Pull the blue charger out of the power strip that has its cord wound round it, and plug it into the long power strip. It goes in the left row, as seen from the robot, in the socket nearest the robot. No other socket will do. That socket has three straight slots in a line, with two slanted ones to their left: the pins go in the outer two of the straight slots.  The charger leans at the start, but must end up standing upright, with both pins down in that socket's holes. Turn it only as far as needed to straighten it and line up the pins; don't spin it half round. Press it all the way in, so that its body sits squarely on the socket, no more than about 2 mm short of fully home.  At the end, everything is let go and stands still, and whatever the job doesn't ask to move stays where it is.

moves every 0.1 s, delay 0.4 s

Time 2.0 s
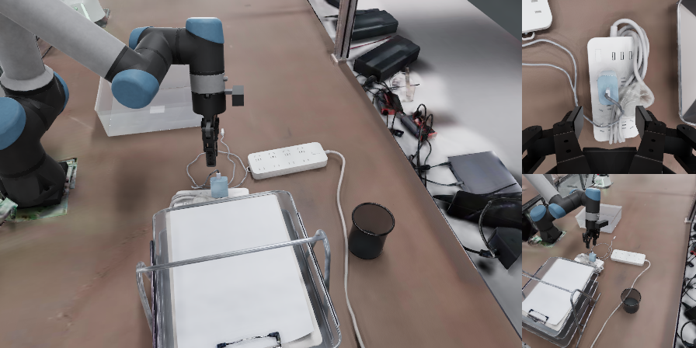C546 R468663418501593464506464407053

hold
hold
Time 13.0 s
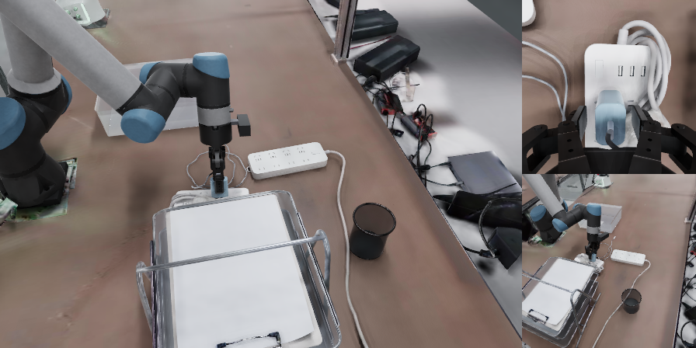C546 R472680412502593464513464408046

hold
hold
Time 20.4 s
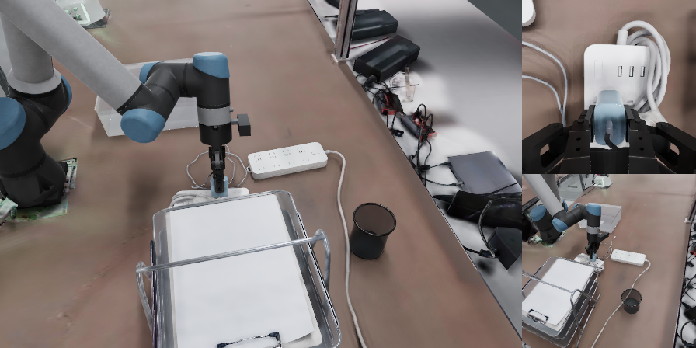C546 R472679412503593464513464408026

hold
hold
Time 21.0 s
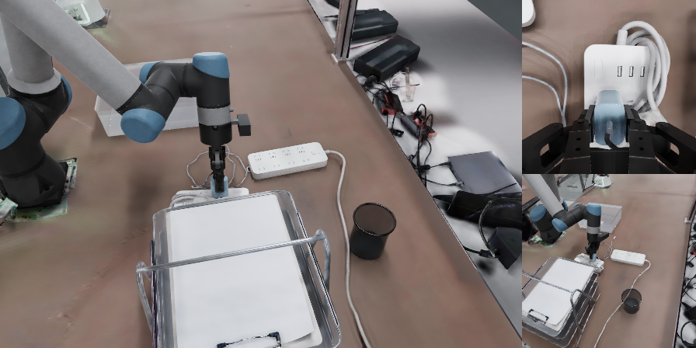C546 R472679412502593464513464408026

R500485507
R501482509
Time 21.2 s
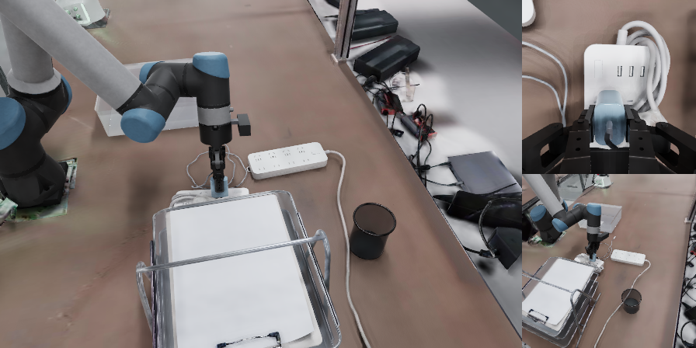C546 R472679413502593464513464408026

R510473519505498500490
R518467528509496500490
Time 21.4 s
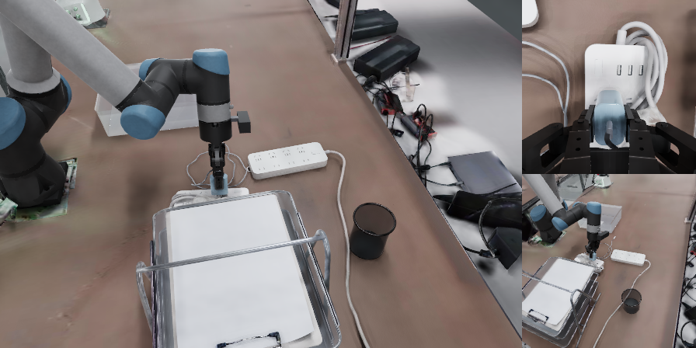C546 R472677413502593464513464408026

R531469541518492501490
R538475547523490502490
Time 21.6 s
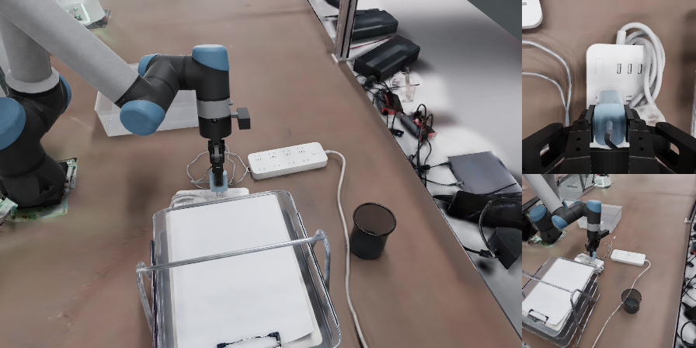C546 R472674415502593464513464408026

R543488548523490503490
R541497544520492503490
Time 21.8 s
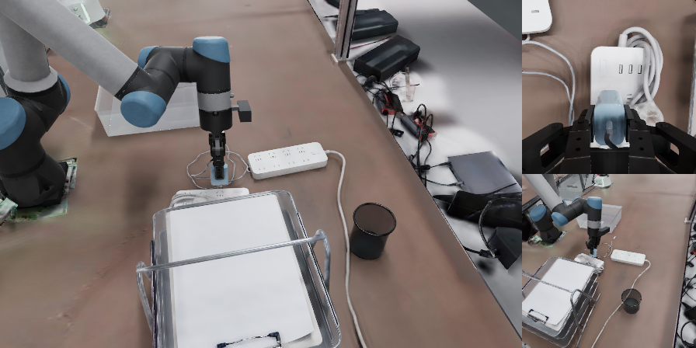C546 R474669419502595469515469406026

R533510535511495502490
R527515528506497501490
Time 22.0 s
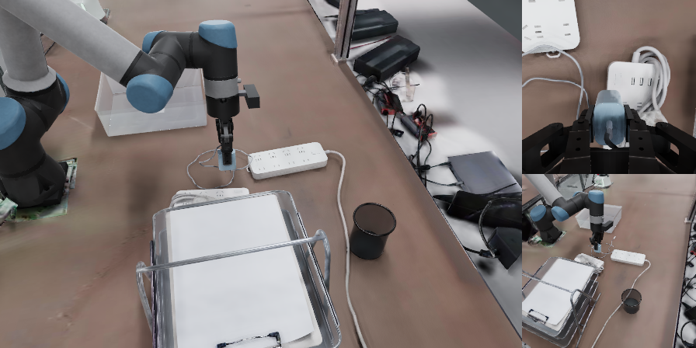C546 R480664427502598482521482404026

R515518518
R510515512
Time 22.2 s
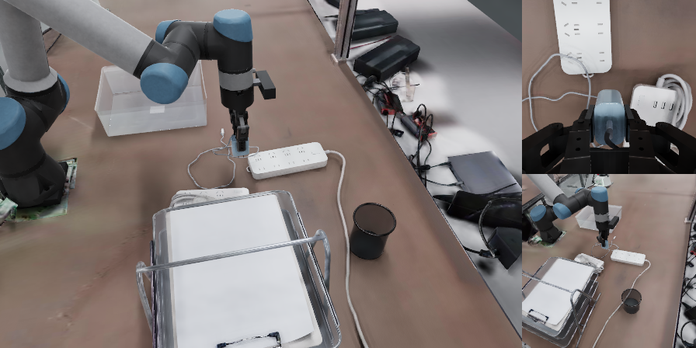C546 R488663436501600494526494404026

R503509505
R502505503
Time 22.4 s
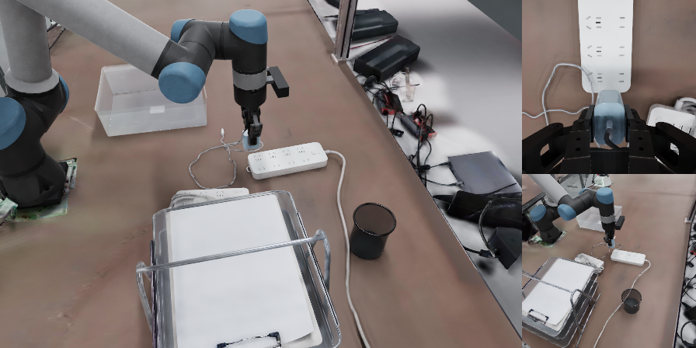C546 R493665441500600499528499404026

hold
hold
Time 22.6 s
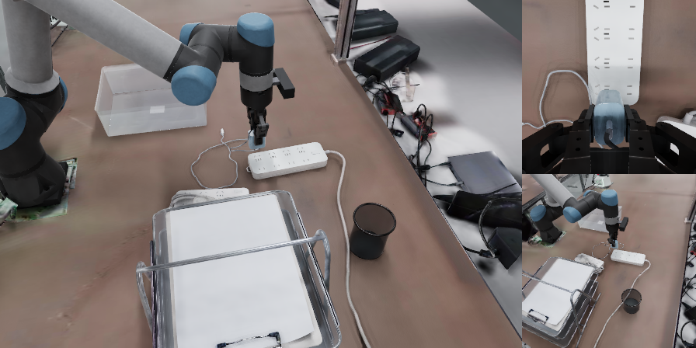C546 R494668443500600500529500404026

hold
hold
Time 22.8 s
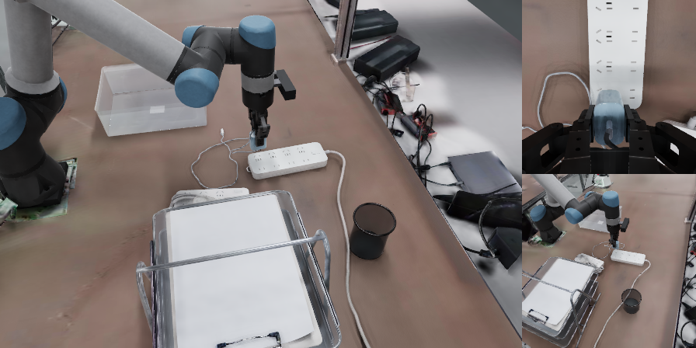C546 R495668444500600500529500404026

hold
hold
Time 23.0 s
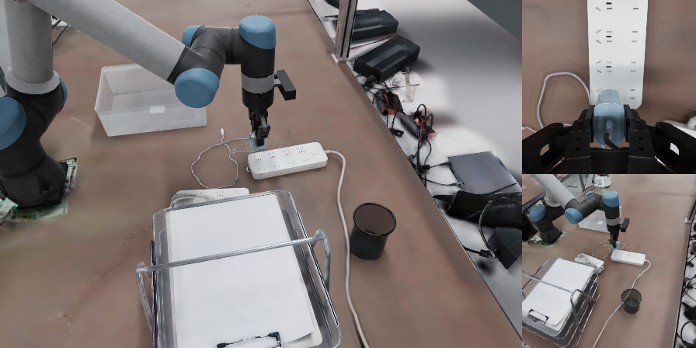C546 R495668444500600500529500404026

hold
hold
